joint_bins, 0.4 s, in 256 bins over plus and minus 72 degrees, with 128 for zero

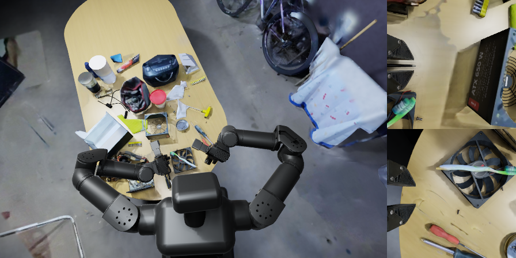R joints -80 -46 90 -124 -133 68 -57, 278 -90 122, 6 13 -99, 88 -48 -1, 29. L joints -83 55 -135 -139 122 -33 71, 303 192 35, 35 11 -93, 32 -95 1, 18. Camera 71 -3 1251, 32 0 -95, -3 -100 -1

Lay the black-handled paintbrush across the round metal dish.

128 124 126 127 130 131 132 70 130 126 128 131 128 128 126 41
